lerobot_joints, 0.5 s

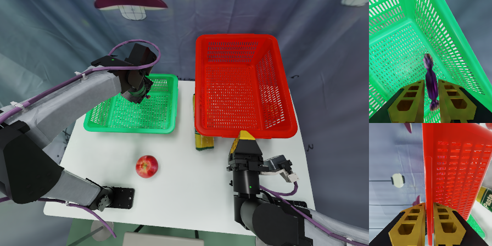R joints 80 59 22 37 81 90, 198 -124 245, 100 -1 0, 0 0 -100, 8. L joints -22 106 81 -50 -22 -78, 393 223 109, 36 26 -89, 83 -53 18, 18. Camera 93 6 612, 34 5 -94, 7 -100 -3
{"right_j1.pos": 80.1, "right_j2.pos": 59.2, "right_j3.pos": 21.6, "right_j4.pos": 36.9, "right_j5.pos": 80.8, "right_j6.pos": 90.3, "right_grip.pos": 9, "left_j1.pos": -21.5, "left_j2.pos": 105.6, "left_j3.pos": 81.1, "left_j4.pos": -50.5, "left_j5.pos": -22.4, "left_j6.pos": -78.2, "left_grip.pos": 19}

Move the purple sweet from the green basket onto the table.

{"right_j1.pos": 80.1, "right_j2.pos": 59.2, "right_j3.pos": 21.6, "right_j4.pos": 36.9, "right_j5.pos": 80.8, "right_j6.pos": 90.3, "right_grip.pos": 0, "left_j1.pos": -22.6, "left_j2.pos": 103.0, "left_j3.pos": 82.6, "left_j4.pos": -55.7, "left_j5.pos": -21.9, "left_j6.pos": -79.5, "left_grip.pos": 13}
